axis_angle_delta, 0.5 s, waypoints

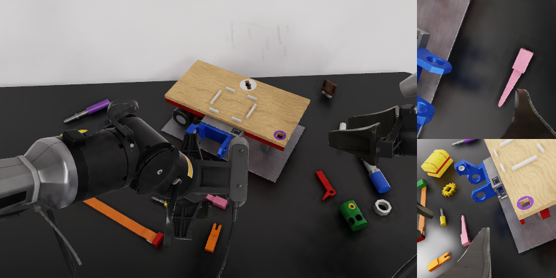R 352 -183 154, 46 77 -44, 66 -63 -40, 80. L 284 39 90, 30 -26 -92, -94 10 -33, 35. Camera 14 19 567, 62 2 -78, -1 -100 -3

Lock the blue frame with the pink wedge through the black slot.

right position: 0.0 0.0 0.0; gripper: 8.1
left position: 2.7 -3.3 -2.0; rotation: 0.72 0.32 -0.61 32.2; gripper: 3.4
